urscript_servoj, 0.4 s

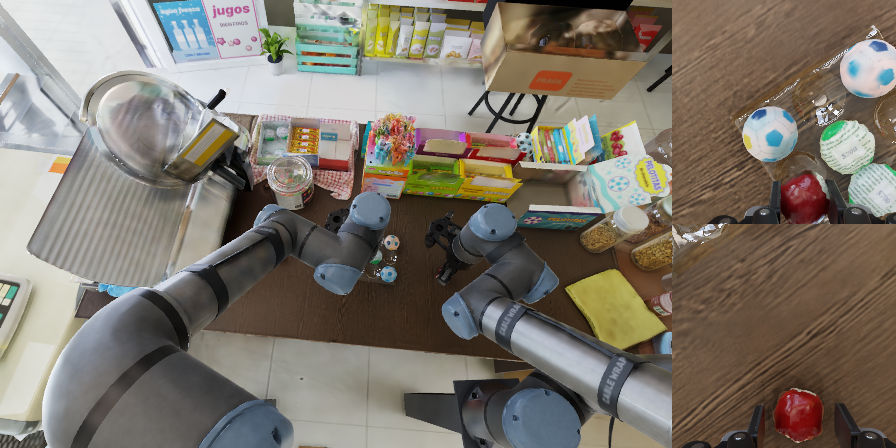R joints -58 -85 -142 -42 90 -16, 352 -275 33, 1 0 -100, 74 -67 0, 51. L joints -121 -105 -115 -50 90 -79, 368 -34 55, 0 1 -100, 74 -67 -1, 33. Camera 67 48 939, 43 -3 -90, -3 -100 2
servoj([-1.0105, -1.4912, -2.4825, -0.7395, 1.5665, -0.2827]) # right
rq_move(106) # right
servoj([-2.1089, -1.8304, -2.0136, -0.8749, 1.5702, -1.3773]) # left
rq_move(159) # left

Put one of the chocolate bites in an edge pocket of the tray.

servoj([-1.0102, -1.5248, -2.5000, -0.6885, 1.5665, -0.2825]) # right
rq_move(202) # right
servoj([-2.1075, -1.8463, -2.0265, -0.8464, 1.5703, -1.3760]) # left
rq_move(119) # left
